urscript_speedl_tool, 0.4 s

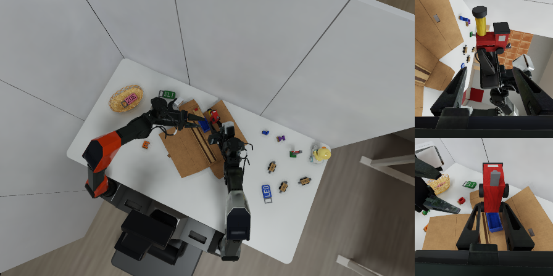R 29 921 257, -40 29 87, 90 30 31, 30. L -30 891 251, 97 25 -5, 25 -96 10, 67. Camera 1103, 0 98 20, 100 0 0

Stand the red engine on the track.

speedl(in_tool([-0.031, -0.082, -0.052, 0.53, 0.03, -0.25]), a=5) # right
rq_move(204) # right
speedl(in_tool([-0.019, 0.009, -0.031, -0.08, -0.34, 0.02]), a=5) # left
rq_move(67) # left
